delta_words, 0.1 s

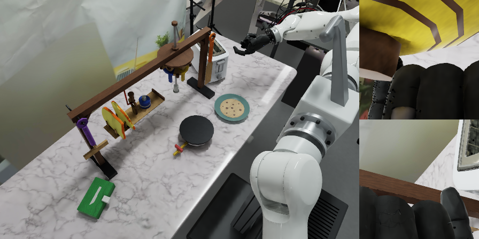R 288 806 1050, -57 61 55, 71 3 70, 38, tips 12 -129 211, 27 -165 199, 12 -122 113, 25 -126 115, 25 -115 98. L -253 988 105, -23 71 67, -95 0 -31, 33, tips -17 144 192, -6 179 196, -8 130 109, -4 126 98, 9 126 85. Camera 1052, 0 81 59, 100 0 0

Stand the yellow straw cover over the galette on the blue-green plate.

R right 11 away 15 tipaway 0 open 3t500500500i500500500m500500500r500500500 L right 0 tipaway 0 close 33t500500500i500500500m500500500
